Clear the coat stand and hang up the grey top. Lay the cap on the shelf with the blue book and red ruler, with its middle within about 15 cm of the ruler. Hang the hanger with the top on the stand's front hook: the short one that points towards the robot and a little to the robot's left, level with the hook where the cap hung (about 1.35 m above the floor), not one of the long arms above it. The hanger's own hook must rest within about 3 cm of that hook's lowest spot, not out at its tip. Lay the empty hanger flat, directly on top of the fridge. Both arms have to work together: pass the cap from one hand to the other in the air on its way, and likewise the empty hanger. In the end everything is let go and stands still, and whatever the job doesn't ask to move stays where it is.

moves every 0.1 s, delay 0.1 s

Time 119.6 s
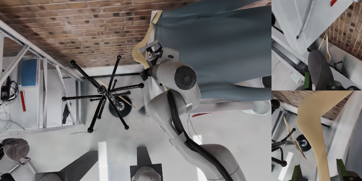C582 R516710310477591535584500555057e570671175 L289814211553558562496429570023e315672176

L474503513505496507490
L465505515506494508490
L479506508503496504490
L481505511503496504490
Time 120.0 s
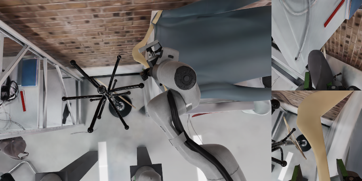C582 R516710310477591535584500555057e570671175 L278815215543558569499424565023e313675176

L476503518504495507490
L469504522505494508490
L481505513503496504490
L483504515504495504490
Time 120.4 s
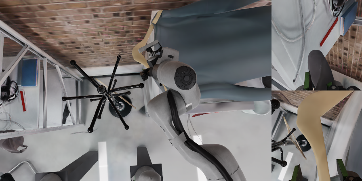C582 R516710310477591535584500555057e570671175 L268817222533557575501420560023e310677177

L479503521505494507490
L475504528506493508490
L484505518503495504490
L488504519503495504490
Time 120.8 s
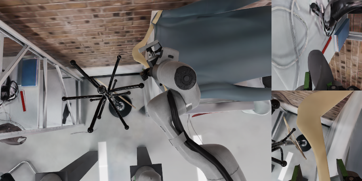C582 R516710310477591535584500555057e570671175 L260817231522554581504416555023e309680178

L488501526505494506490
L487503534505493506490
L492506522503495504490
L496503517503496503490
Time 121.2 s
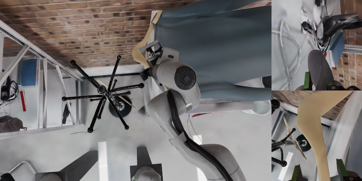C582 R516710310477591535584500555057e570671175 L255818242512550586506413550023e308682181

L500500515503496502490
L502502517502496502490
L502503513501497502490
L501502510
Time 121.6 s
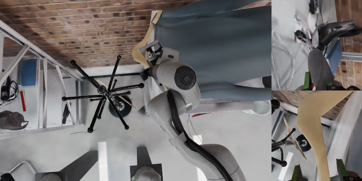C582 R516710310477591535584500555057e570671175 L254818249505547588507412546023e308683182

L500501507501498501490
L499501507
L501502507500498501490
L501502507
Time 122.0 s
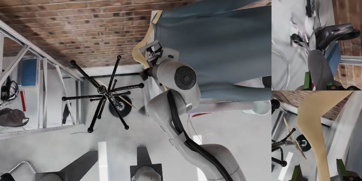C582 R516710310477591535584500555057e570671175 L254818253502546589508411545023e309684183

L501502507501498501490
L501501504
L500502501
hold
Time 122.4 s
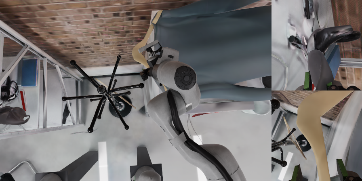C582 R516710310477591535584500555057e570671175 L255819255500545589508411545023e309684184

hold
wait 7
R495513505500499500500 L502509508498503501490
R490526511500498501500 L504519516496505501490
R487535515 L503523519497504501490
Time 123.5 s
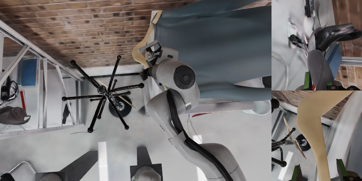C582 R515713311477591534583500555057e570672176 L255821256502546589510412546023e308686185

R489533514 L501521515498502501490
R495518508 L498510505
R498505503501500500460 L497510504
R501497499501500500460 L498512505
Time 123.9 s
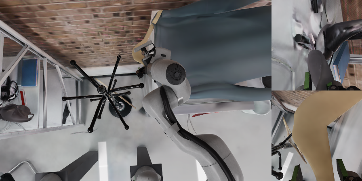C582 R511724316476591534583501556055e570673181 L256828261505549587512413548023e307692189

R500499498500500500460 L499511505501500500523
R500501498500500500460 L499504503501500500523
R499500499500500500468 L499501500500500501523
R499500499500500500473 L500501500499500501516
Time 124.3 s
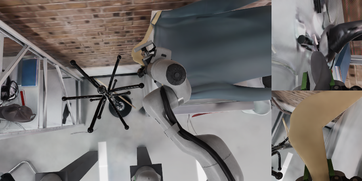C582 R511724316476591535583500556027e570673181 L256831262505548588511413547035e306695190

R499500499500500500474 L500500500500500500506
R499500499500500501474
hold
hold
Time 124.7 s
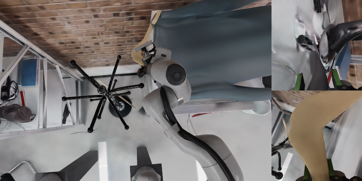C582 R511723316476591535583500556027e570673181 L256831262505548588512413547046e306694190

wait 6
L499493487
L498486474
L500485475
R502486500500500503490 L501487480
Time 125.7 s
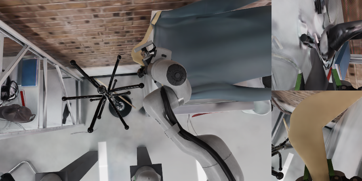C582 R511723315476591535583501556027e571674181 L255828256505548588512413547046e306691188

R505471501500500506490 L501491483
R509461501500499507490 L499487478
R508476501499499503490 L499489484
R512479502501500500490 L507495486497500498517
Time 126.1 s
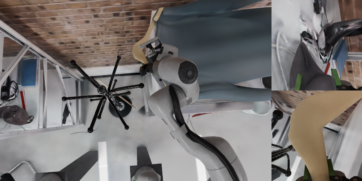C582 R513713315468588534582508556027e572675180 L254823248505548588512413547046e307686184

R516474504504501499490 L514501484494500496517
R523465504505501500490 L517499479493499496515
R518478501 L510497485496499498505
R521485503503500497490 L515501486493499497500
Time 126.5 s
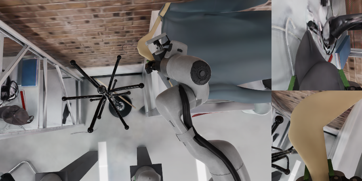C582 R518703316467586538583507556026e573675178 L259822241506553584507415553063e310682182

R528484506506501496490 L521505484490499494500
R537479506507502495490 L526503480489498493500
R526487502504501496490 L516500487493499496500
R524492503504501495490 L516502487493498496500
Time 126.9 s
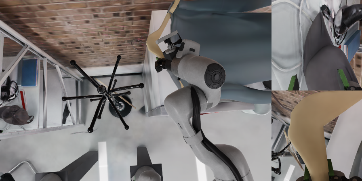C582 R528697317470585544583501555026e574675175 L266823235508563578500422563063e314677182

R530491506507502493490 L522503484491497495500
R541488506508503492490e500495485 L529503479489498494500
R528493502505501494490e499495489 L519499487493499496500
R525495503505501494490 L517501487493498496500
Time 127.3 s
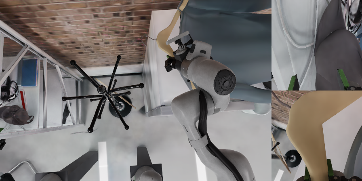C582 R540694318477583551584491553025e575674171 L275825229510571570492431572063e319672181

R530493506507502493490 L524504483491496495500
R541492506508503492490 L533502480489496495500
R528495503505501494490 L521499488493498497500
R524495505505501495490 L519501487493497497500
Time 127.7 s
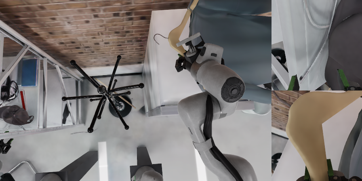C582 R552692319485580558585481549025e575674167 L285826222512578561484441579063e324668181

R530493506506502493490 L524503483491496496500
R541493506508503492490 L534502481490496495500
R528495503505501494490 L523498489493497497500
R524496504506501495490 L521500488494497497500
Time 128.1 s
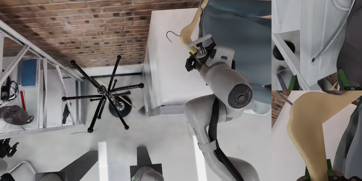C582 R564690321492576564584471545024e576675164 L295826216514584552477451584063e329665180

R530494506507503493490 L526502485492496497500
R540493506508504492490 L535501483490496496500
R527497503505502495490 L523499490493497498500
R525495504506502495490 L521499490494497498500
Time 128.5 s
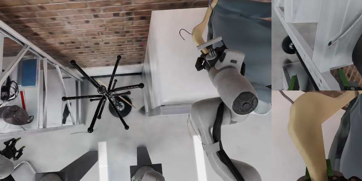C582 R576688322500571571584461539023e577676161 L306827210516589543470462588063e334662179

R531494505507504493490 L526501486493495497500
R539495505509505491490 L536500485492496497500
R526497503505503494490 L524499492494497498500
R524497504505503495480 L522500493494497498500
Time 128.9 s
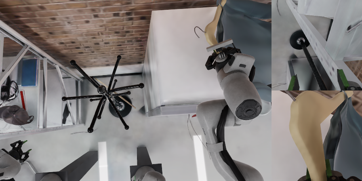C582 R588687324509563577582452530020e578677159 L317827205517592536463472589063e338660179

R530495505506505495480 L527501492494497498500
R539495506508506494481e497497501 L537500490492497497500
R526498503505503495490 L525498494495498498500
R525496503503504497490 L523499498495499499500
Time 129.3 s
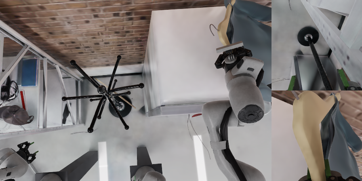C582 R600686325517555582581445521018e579677159 L329828202519594528458482589063e343659180

R531496504504505499490 L528500498495498498500
R540496505505506499490 L539500498493499497500
R525498505504503498490 L525499499496499498500
R523497505502502501490 L522500501497500499500
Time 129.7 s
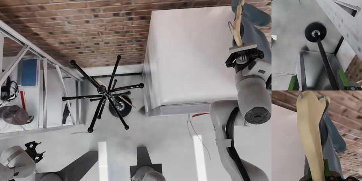C582 R612685326522550583582444512016e580678160 L341828201522595521456490589063e348659182

R529497505502503505490 L528501502496501498500
R539498505502504507490 L539502504495501497500
R525499505501502504490 L525501503496500498500
R507497504 L521502505497501499500
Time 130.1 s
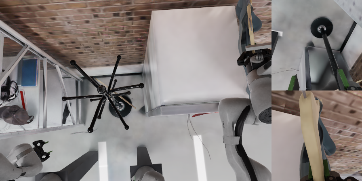C582 R624685327522550584587451506014e583682163 L354828202526595517456496590063e354659184

R498496503 L525504509496502498500
R498496501 L536505511495503498500
R498497501 L524504507496502499500
R498497501 L520503509498502500500
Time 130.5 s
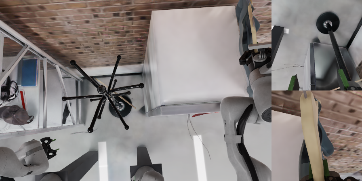C582 R625685327522550584587452506014e583683164 L365829206529595511459502591063e358660188

R498497501 L523504514498502500500
R499497501 L532506517497503500500
R499497501 L522505511497502501500
R500497501 L517505513498502502500
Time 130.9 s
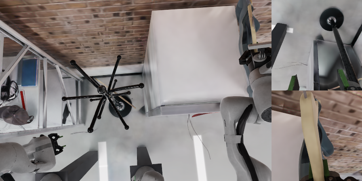C582 R625685327522550584587451506014e583683164 L376831211530595507462505592063e362663192

R500498501 L519505520499503502500e501511514
L527507525499504503500e504514518
L518506516499503502500
L514506517500503503500
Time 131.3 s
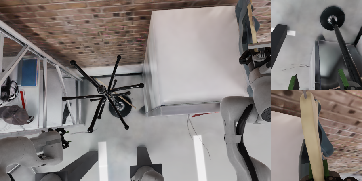C582 R625684327522550584587451506014e583683164 L385833219528596505466505594063e364667197

L516506521500504504500
L523508529500505506500
L516507518500503504500
L510507520501503505500e513513511
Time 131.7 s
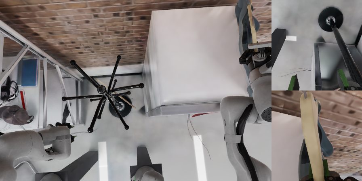C582 R625684327522550584587451506014e583683164 L392836228523597504471503596063e367673203

L511508526502505508500
L517511533503506510500
L511510522502504506500
L504509522503505505500
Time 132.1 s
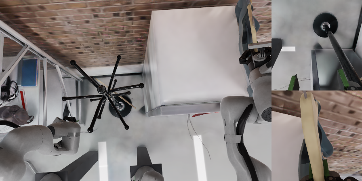C582 R625684327522550584587451506014e583683164 L398839238513599506478497597063e372680209

L501510528504507507500
L506515535505507509500
L505513523503505507500
L501511523504505505500e522514504
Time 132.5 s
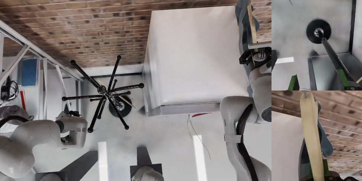C582 R625684327522550584587451506014e583683164 L399844249504599510487491599063e376688214

L500513527505506505500e528512500
L503518534506507506500
L503515521504505504500
L498514522504504501500e515512501
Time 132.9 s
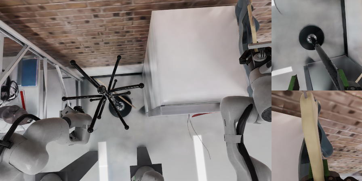C582 R625684327522550584587451506014e583683164 L400850259498599517497483599063e386695216

L497515527504506499500
L501520531504507500500
L501516521503505500500
L501514523502504497500e491516509
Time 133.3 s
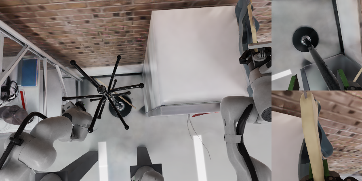C582 R625684327522550584587451506014e583683164 L400856269500598521505479598063e389701218

L501514527502506495500e474518514
L501519532502507493500
L501515523502504495500
L506511522501504495500
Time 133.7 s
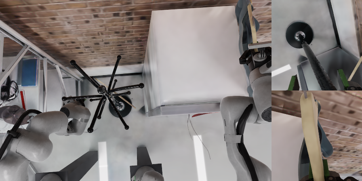C582 R625684327522550584587451506014e583683164 L400863280509597524511476596063e382709222

L514511525500506493500e517507498
L515514534500507491500
L505512522500505494500
L508508519498505495500
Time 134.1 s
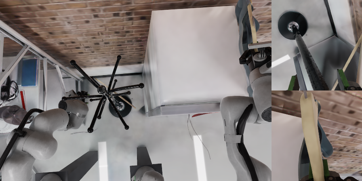C582 R625684327522550584587451506014e583683164 L404868290520595522517474595063e385714223

L521503523497506494500
L529503529497507493500
L516506519498504496500
L514504517497504496500
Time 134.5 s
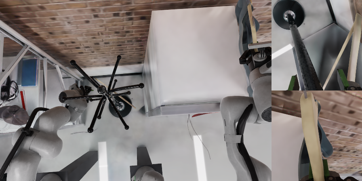C582 R625684327522550584587451506014e583683164 L412869299531594517523476594063e388719223

L523498518496505496500
L530497523496506496500
L519502515497504498500
L514501511497503498500
